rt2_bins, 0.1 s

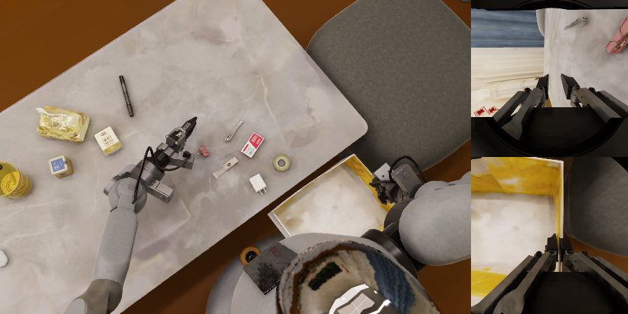R 81 -418 -23, 36 -4 -93, 2 -100 5, 5. L 529 -89 71, 31 -91 -29, -10 27 -96, 27. Camera 123 64 1300, 20 -15 -97, -60 -80 0

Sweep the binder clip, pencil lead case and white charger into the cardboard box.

0 130 136 124 129 128 128 255 128 129 128 128 128 128 187
